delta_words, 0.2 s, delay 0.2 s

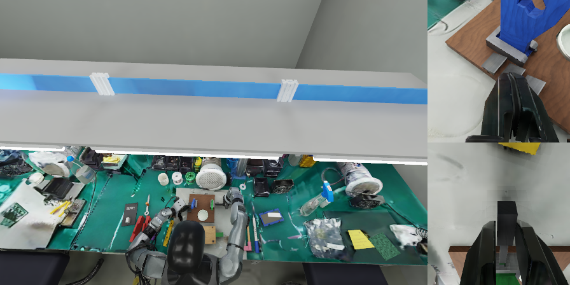R 94 1058 394, -19 98 0, -2 -1 -100, 14. L -136 1065 377, 68 56 47, 57 0 -82, 0. Camera 1090, 2 76 64, 100 -2 0

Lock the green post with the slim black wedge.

R right 1 up 8 away 7 tipaway 1 tipright 1 close 14 L down 3 near 2 tipnear 1
